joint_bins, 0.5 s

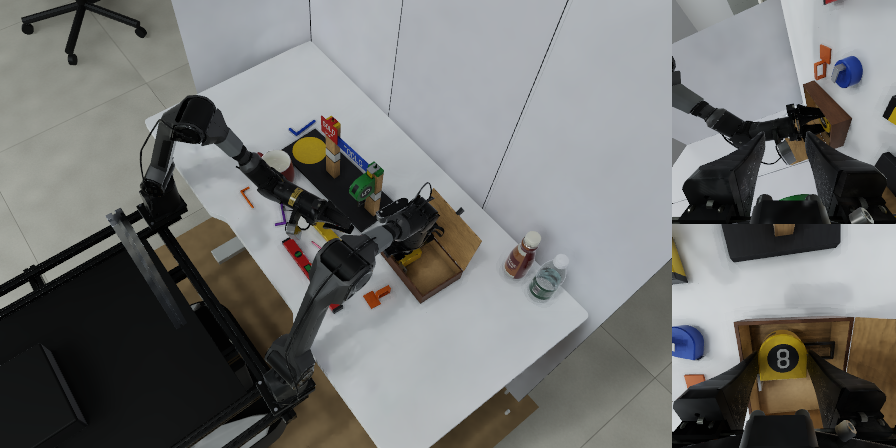R joints 12 116 -87 8 61 -81, 406 -214 39, 7 13 -99, 100 -6 6, 60. L joints -47 113 -52 25 -57 98, 292 -114 124, 39 -92 -4, 30 17 -94, 50. Camera -151 -672 1291, 31 42 -85, 81 -59 0

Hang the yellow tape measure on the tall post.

135 85 161 132 110 123 49 128 128 128 128 128 128 128
